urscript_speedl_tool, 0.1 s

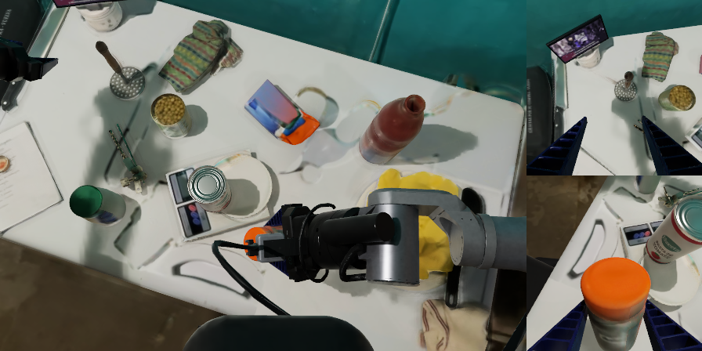R 12 781 54, -61 79 0, -10 -8 99, 62. L -396 653 375, 26 79 55, 91 0 -43, 72. Camera 910, 0 97 23, 100 0 0

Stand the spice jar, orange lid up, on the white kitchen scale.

speedl(in_tool([0.025, 0.043, 0.006, -0.49, 0.40, 0.34]), a=5) # right
rq_move(202) # right
speedl(in_tool([0.000, 0.000, 0.000, 0.00, 0.00, 0.00]), a=5) # left
rq_move(76) # left
